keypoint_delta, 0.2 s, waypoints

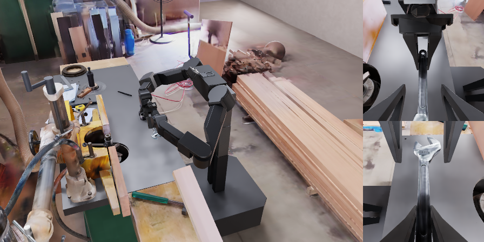R -182 1103 1599, 26 65 -72, -95 1 -33, 19. L -160 1060 1538, -26 59 76, 95 0 33, 51. Base. Camera 1249, 0 56 83, 100 0 0

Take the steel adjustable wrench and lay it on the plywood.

R500500500482500494518500506 L499504501493500497501497500
